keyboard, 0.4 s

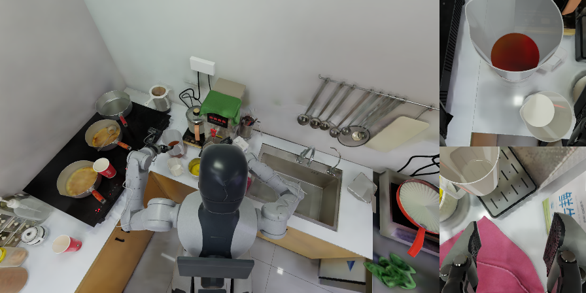R 84 1097 597, -35 70 62, 83 -7 55, 65. L -317 1057 632, 24 60 77, 95 0 -30, 121. Camera 1314, 2 86 50, 100 -3 0

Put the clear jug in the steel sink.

R> a59 f11 s6 k2 q7 l3 x24
